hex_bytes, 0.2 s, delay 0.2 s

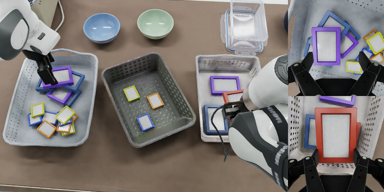R 279 763 356, 4 98 21, 99 -7 13, 66. L -290 749 497, 9 100 0, 27 -3 -96, 87. Camera 858, -1 88 48, 100 1 0

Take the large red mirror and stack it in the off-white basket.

7E180D8707EA7FF8366B87E27EB84D7F07FE7F900B
